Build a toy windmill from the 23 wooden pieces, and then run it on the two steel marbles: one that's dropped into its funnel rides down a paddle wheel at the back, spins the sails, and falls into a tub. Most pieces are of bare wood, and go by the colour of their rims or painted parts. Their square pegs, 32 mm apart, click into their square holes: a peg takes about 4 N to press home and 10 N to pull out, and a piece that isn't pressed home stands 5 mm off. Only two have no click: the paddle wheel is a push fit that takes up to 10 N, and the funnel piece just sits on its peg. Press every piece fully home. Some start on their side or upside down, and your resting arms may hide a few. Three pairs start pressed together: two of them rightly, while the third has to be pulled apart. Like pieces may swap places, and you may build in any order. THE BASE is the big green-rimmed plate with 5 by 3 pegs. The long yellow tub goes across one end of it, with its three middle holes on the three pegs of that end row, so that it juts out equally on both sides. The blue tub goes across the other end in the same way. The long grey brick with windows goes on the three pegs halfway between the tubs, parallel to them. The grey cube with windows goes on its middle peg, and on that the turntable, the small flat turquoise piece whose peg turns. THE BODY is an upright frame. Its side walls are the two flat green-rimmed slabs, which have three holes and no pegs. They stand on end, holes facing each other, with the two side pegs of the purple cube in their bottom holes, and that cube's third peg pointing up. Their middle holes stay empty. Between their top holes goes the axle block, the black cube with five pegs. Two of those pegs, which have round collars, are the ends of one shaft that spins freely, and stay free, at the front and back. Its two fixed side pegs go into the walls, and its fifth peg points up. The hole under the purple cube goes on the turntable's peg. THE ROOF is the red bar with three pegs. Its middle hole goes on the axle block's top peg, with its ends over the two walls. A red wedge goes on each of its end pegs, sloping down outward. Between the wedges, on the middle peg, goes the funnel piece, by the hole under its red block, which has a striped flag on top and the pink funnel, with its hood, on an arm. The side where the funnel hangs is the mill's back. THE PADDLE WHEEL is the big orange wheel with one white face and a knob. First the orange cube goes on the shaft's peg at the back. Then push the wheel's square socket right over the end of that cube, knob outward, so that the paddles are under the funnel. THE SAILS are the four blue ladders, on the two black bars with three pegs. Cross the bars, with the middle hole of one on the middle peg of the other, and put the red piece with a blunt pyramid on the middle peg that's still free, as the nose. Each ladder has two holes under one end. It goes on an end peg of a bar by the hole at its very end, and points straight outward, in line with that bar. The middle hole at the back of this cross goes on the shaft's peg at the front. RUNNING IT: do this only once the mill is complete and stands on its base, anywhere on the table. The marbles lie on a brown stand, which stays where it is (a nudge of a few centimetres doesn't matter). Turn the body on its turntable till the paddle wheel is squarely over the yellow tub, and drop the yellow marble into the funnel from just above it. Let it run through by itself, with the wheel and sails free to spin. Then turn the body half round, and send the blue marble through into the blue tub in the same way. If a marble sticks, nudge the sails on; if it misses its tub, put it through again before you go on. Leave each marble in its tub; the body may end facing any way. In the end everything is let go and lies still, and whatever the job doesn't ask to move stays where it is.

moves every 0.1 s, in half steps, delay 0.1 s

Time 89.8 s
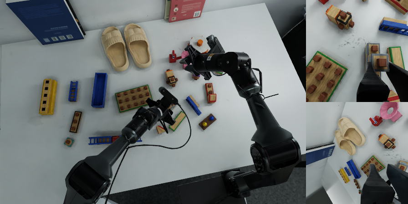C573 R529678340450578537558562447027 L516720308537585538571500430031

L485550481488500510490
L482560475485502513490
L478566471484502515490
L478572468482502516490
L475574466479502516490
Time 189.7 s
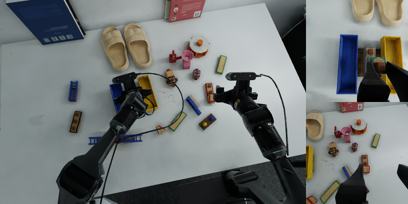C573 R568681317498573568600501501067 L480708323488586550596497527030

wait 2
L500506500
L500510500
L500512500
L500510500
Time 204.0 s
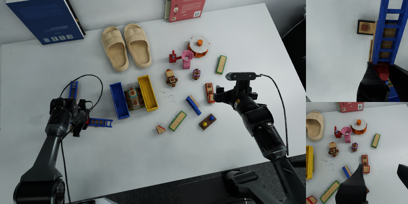C573 R568681317498573568600501501067 L429717295500600501510499599031

L444506513497508500490
L456512509499506499490
L466516504
L473518505499504499490
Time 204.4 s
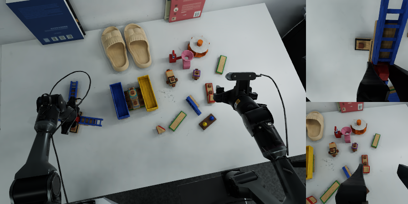C573 R568681317498573568600501501067 L420717297500600500514500599031

L478518506
L482516508
L483516506
L486514509
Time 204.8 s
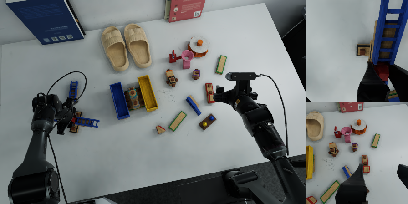C573 R568681317498573568600501501067 L416718296500600499516501599031

L490518507
L495520509
L497518509
L500516506
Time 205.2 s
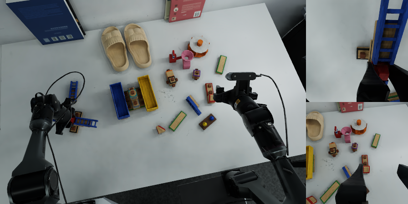C573 R568681317498573568600501501067 L415720296500600499516501599031

L500514503
L500514503
L500514503
L500514503
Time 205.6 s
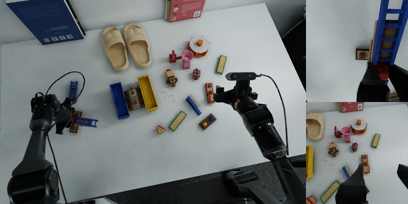C573 R568681317498573568600501501067 L415720297500600499516501599031

L500510500
L500506500
hold
hold
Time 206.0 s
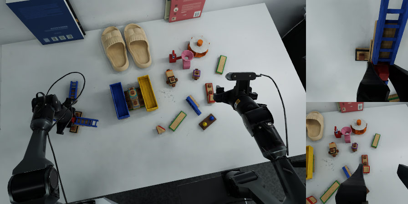C573 R568681317498573568600501501067 L415721297500600499516501599031

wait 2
L500504500
L500510500
L499510499
L500510500
L500508500
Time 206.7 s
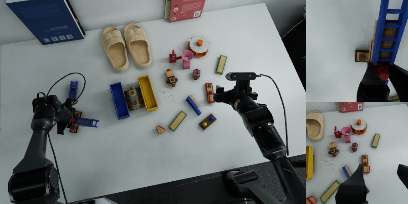C573 R568681317498573568600501501067 L415722297500600499516501599031

L500508500
L500514503501504501490
L500520503
L503530494494504500490
L504532487490502499490
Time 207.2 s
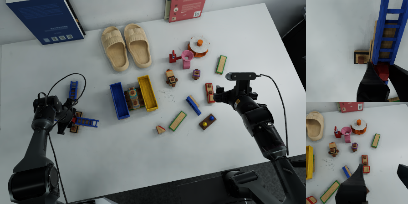C573 R568681317498573568600501501067 L415724298500600500516500599031

L504534481489502500490
L502530483489502500490
L501524484490502499490
L502524486490502499490
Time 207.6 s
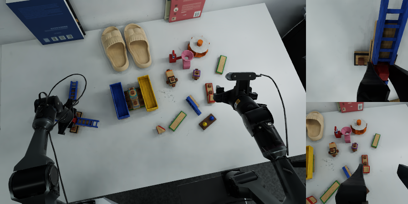C573 R568681317498573568600501501067 L415725298500600500517500599031

L502524483492502500490
L501508493496502502490
L499492501501502501490
L499494501
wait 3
L499498499
L499500499
L499500499500500500517
L499500499500500500517
L499500499500500500511
hold
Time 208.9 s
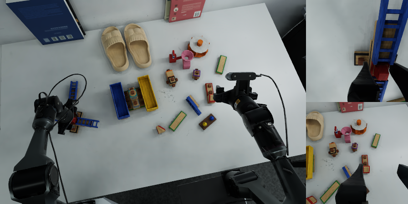C573 R568681317498573568600501501067 L415725298500600500517500598046

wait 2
L500456497
L500410497
L500418500
L501448499
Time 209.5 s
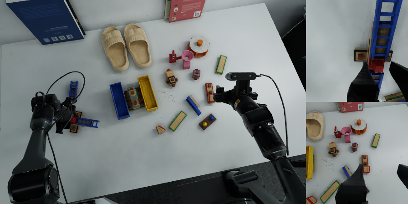C573 R568681317498573568600501501067 L415719298500600500518500598047

L500482497
L500494497
L499494499
L499494499
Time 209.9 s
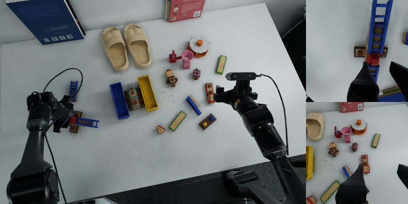C573 R568681317498573568600501501067 L415715298500600500518500598047

L500494500
L500494500
hold
hold
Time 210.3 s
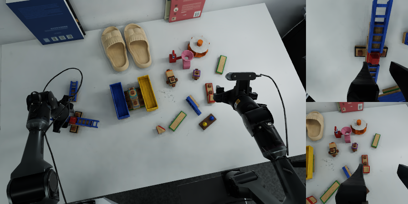C573 R568681317498573568600501501067 L415714298500600500518500598047

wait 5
L498498514504514501500
L495496531510528501500
L493496540511540502500
L492500544513544504500
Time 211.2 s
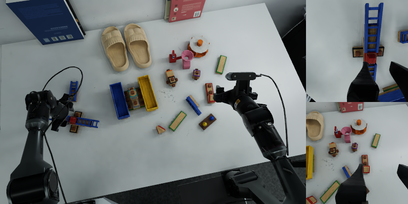C573 R568681317498573568600501501067 L415713299500600502523498597047

L493506546513544504500
L493506546513544504500
L494508544513544504500
L494508544513544504500
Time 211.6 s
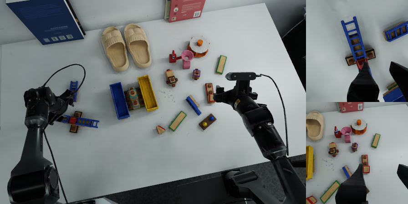C573 R568681317498573568600501501067 L413711306499600509550493586047

L494510544512544505500
L494510544512544505500
L494512541510544507505
L496512540510544507505
